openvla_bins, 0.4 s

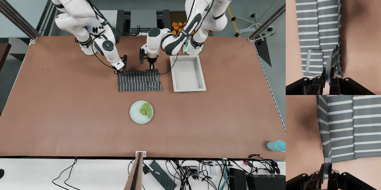R -217 -216 1082, -1 25 97, -5 97 -25, 12. L 70 -222 1027, 0 40 92, 3 -92 40, 12. Camera 1055, -1 -33 -95

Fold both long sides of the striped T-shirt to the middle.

127 145 127 164 129 127 13 127 164 136 108 128 128 1
